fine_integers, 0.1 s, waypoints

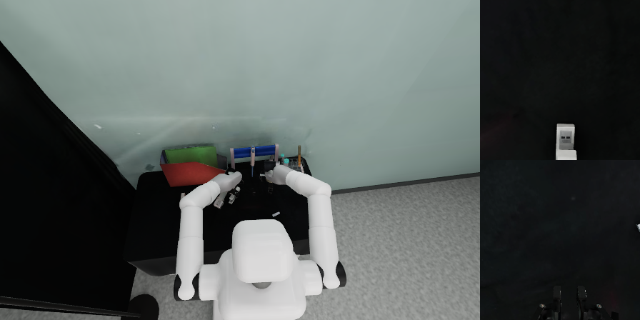R 536 -161 82, -1 -7 -100, -98 22 -1, 18. L 545 74 47, 7 -4 -100, 51 86 0, 44. Camera -119 52 1247, 62 -3 -79, -7 -100 -2
53633,-16146,8203,19352,-24084,785,1804,54478,7419,4678,8055,29549,-314,4440

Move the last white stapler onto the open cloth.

53641,-16141,8199,19312,-24163,773,1836,54393,7314,4235,8076,29564,-321,0
